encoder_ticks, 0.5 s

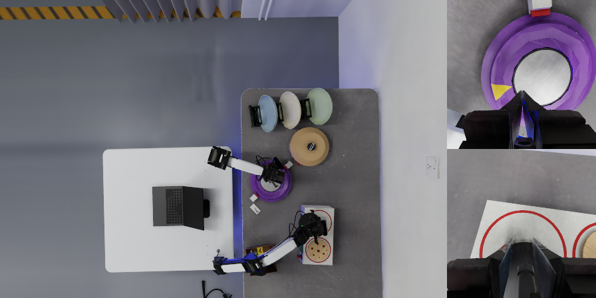R joints 29 129 116 -39 15 17, 536 -66 123, 64 5 -77, 10 -100 1, 26. L joints -19 85 60 -55 3 -54, 264 193 81, 11 -10 -99, 56 -82 14, 0. Camera 63 333 2005, -1 0 -100, 100 -2 -1
2382,3511,3366,1608,2214,2242,26,1832,3019,2729,1421,2080,1434,0

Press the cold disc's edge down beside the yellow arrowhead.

2380,3520,3425,1562,2213,2243,25,1823,3011,2693,1457,2091,1339,0
